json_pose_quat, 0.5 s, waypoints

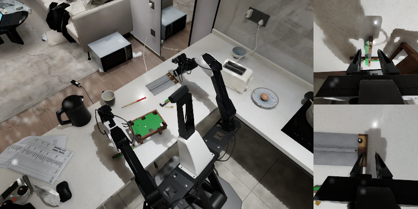R 484 -412 63, 57 -13 -81, -19 -98 3, 28. L 403 242 51, -13 3 -99, -19 -98 0, 42. Camera -158 469 1154, 41 -42 -81, -72 -69 0
{"right": {"position": [0.484, -0.412, 0.063], "rotation": [0.043, 0.947, -0.086, 0.306], "gripper": 0.028}, "left": {"position": [0.403, 0.242, 0.051], "rotation": [0.007, -0.993, 0.098, 0.067], "gripper": 0.042}}

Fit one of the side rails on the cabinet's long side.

{"right": {"position": [0.485, -0.412, 0.064], "rotation": [0.043, 0.947, -0.087, 0.307]}, "left": {"position": [0.403, 0.243, 0.019], "rotation": [0.007, -0.994, 0.092, 0.056]}}
